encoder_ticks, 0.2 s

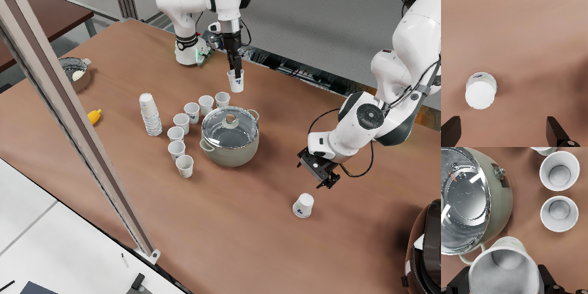R joints 32 -20 31 -146 15 147 95, 234 -79 255, 17 25 -95, -65 -70 -30, 72. L joints -8 2 -3 -128 -16 131 18, 523 385 209, 0 -21 -98, -32 -93 20, 89. Camera 1142 422 1090, -51 -33 -80, -53 85 -1
2416,1824,2398,387,2214,3716,3126,72,1953,2069,2013,593,1865,3542,2258,89

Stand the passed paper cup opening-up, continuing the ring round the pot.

2355,1948,2472,495,2129,3569,3310,32,1934,2151,2014,599,2023,3607,2145,89
